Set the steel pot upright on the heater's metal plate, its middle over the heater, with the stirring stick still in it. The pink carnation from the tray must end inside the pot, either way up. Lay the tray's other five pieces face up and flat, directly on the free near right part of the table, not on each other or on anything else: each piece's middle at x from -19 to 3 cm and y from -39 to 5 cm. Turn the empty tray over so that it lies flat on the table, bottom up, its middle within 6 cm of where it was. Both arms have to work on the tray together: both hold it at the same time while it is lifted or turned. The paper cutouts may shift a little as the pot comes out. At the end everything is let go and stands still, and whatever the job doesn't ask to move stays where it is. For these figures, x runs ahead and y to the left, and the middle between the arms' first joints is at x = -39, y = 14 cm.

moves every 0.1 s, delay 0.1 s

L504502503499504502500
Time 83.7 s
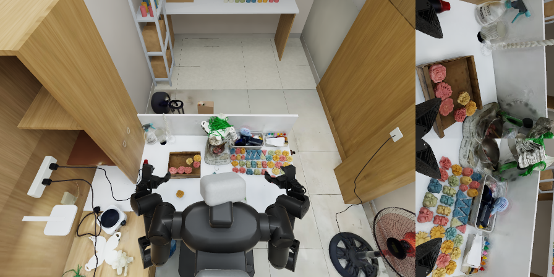C557 R593794383477557579596498528093e582787264 L426797385521559578597499475092e435787266

L508504505498507504500
L514506510497514508500
L520508514496519511500
L525511518494524515500
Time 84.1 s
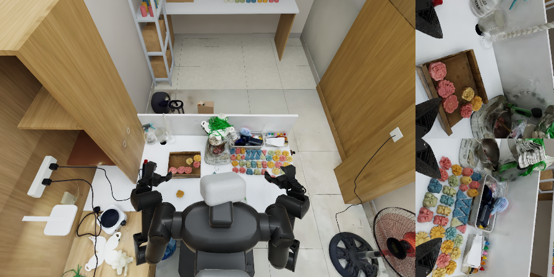C557 R593794383477557579596498528093e582787264 L430799387527564572592505461092e425784271

L530514521493528517500
L530514522493529518500
L529515521493529518500
L528514522493529518500
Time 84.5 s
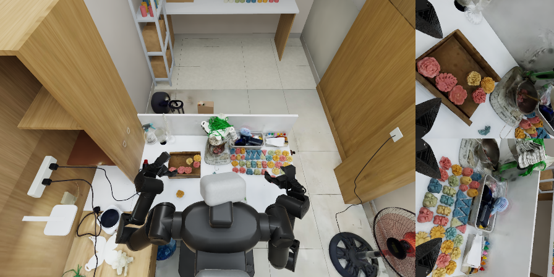C557 R593794383477557579596498528093e582787264 L442805396535577553567518428092e404773289

L527514522493528519500
L526514522493528519500
L527515522493529519500
L526515522493529518500
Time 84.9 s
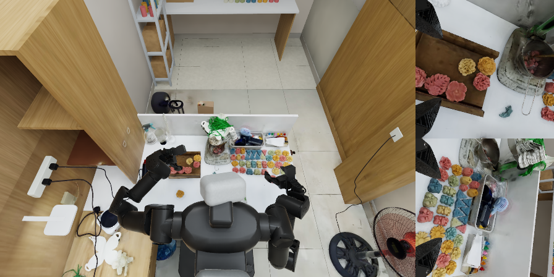C557 R593794383477557579596498528093e582787264 L453810405531591529526521406092e398760315

L527515521493528518500
L521519518493527518488
L517522514493527517488
L507524508495521514479
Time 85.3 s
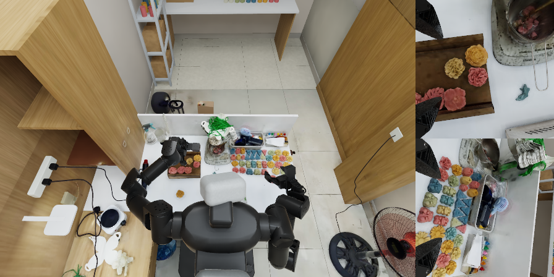C557 R593794383477557579596498528093e582787264 L463817413514599508480511403088e408754335

L502522504496517511484
L499517500496512508486
L499510501498507505492e506492509
L499504500499503502500e501492506
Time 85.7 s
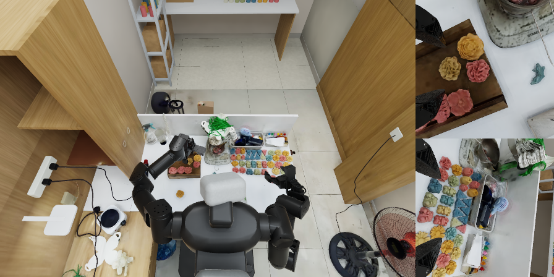C557 R593794383477557579596498528093e582787264 L464825414501600500458501409067e415753342

hold
L498500501
hold
hold
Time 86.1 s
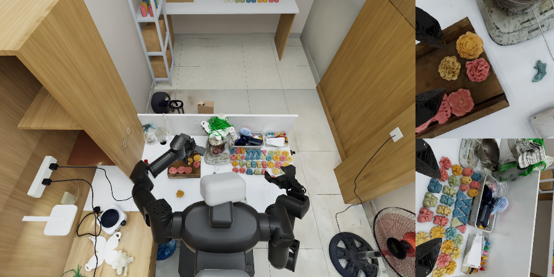C557 R593794383477557579596498528093e582787264 L464826414500600500456500410065e415751344

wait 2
L497508501500503500500
L494516502500507500500
L493525500500506501500
L494530499500503501500
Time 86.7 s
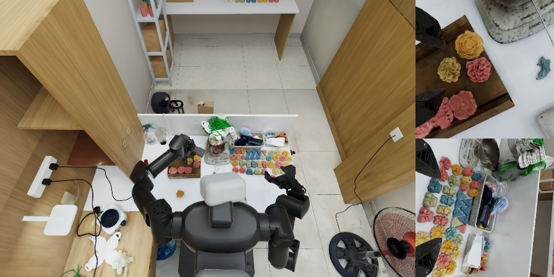C557 R593794383477557579596498528093e582786264 L463830415500600501451501413065e416751343

Re507497496 L497526497
Re509497495 L499519498
R502500499 L500509499
L500504498
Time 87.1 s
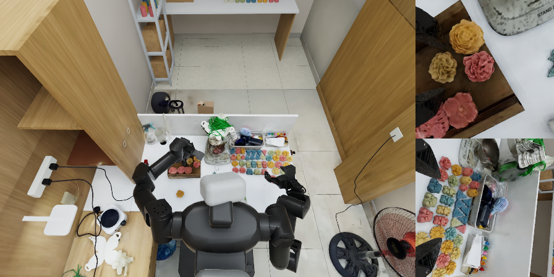C557 R593794383477557579596498528093e584786263 L461838415500600501449500414065e417753343

L500501499499500500480
L500501499499500500480
L501501499500500500471
Re508496495 L501500499500501500480
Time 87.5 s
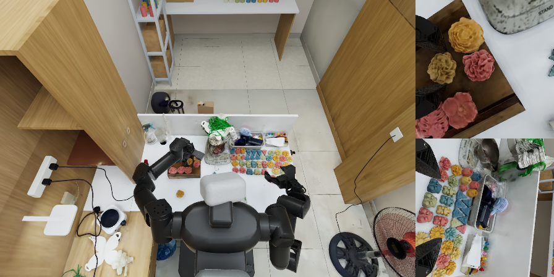C557 R592793383477556579596498529093e584786263 L461839415500600500449500414050e417754343

Re509496495 L501491499500500500483
R502500498 L500482500500500500483
R491501499499495499500 L505466497501504498483
R482502499499491498500 L510453493503507496490
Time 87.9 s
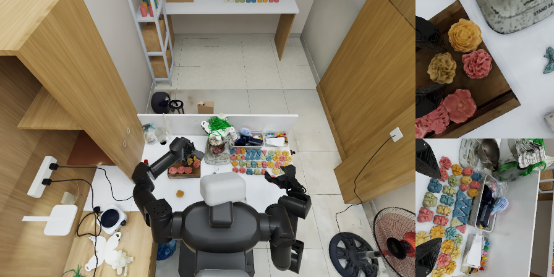C557 R593793383478557579596498529093e586785262 L462836414499600499448499414049e416753343

R465504498498483497500 L524451480506516492490
R452507496497477496500 L536453468508524489490
R442509495496471494500 L545460463509528488490
R434510494495467493500e553480522 L549465465509528487490
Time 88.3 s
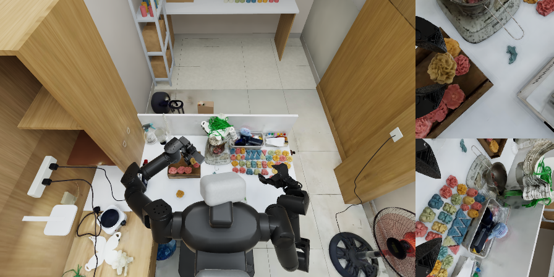C557 R577795381460561569584493554093e597781264 L474815404513599507428514432049e406748338

R432507497495465493500e554480542 L557474470508528487490
R433505499495465493500 L561481475508528487490
R437499509496466493488 L566487479508528487490
R441493516496467493488 L567491483508527488490
